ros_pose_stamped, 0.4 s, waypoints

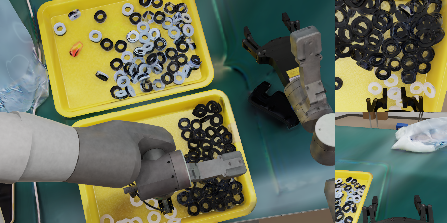R 465 -245 141, 95 11 -28, 12 -99 3, 70. L 224 16 16, 0 0 -100, -100 -6 0, 26. Camera 122 27 1098, 23 -5 -97, -22 -97 0
right_pose: {position: {x: 0.4653, y: -0.2449, z: 0.1411}, orientation: {x: -0.798, y: -0.058, z: -0.599, w: 0.026}}
right_gripper: {position: 0.0700}
left_pose: {position: {x: 0.2242, y: 0.0158, z: 0.0160}, orientation: {x: -0.727, y: 0.687, z: -0.001, w: 0.001}}
left_gripper: {position: 0.0258}

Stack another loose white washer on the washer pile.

left_pose: {position: {x: 0.2244, y: 0.0178, z: 0.0280}, orientation: {x: -0.728, y: 0.686, z: 0.000, w: 0.000}}
left_gripper: {position: 0.0181}
